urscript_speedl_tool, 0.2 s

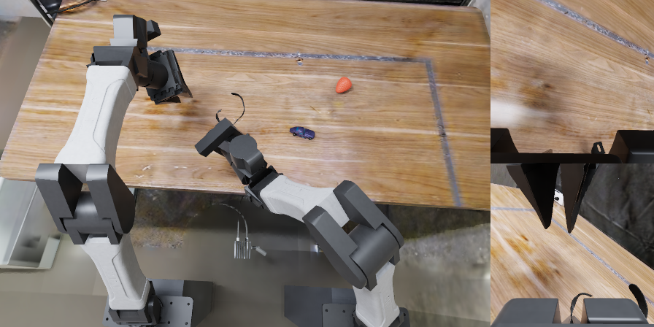R -48 717 386, -49 20 85, 73 -43 53, 1. L -143 648 427, 32 82 47, 90 -42 14, 33. Camera 797, 1 93 36, 100 -2 0

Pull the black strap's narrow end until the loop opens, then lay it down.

speedl(in_tool([-0.015, -0.016, 0.025, 0.17, -0.50, 0.37]), a=5) # right
rq_move(255) # right
speedl(in_tool([-0.010, -0.091, -0.088, 0.09, 0.25, 0.52]), a=5) # left
rq_move(136) # left
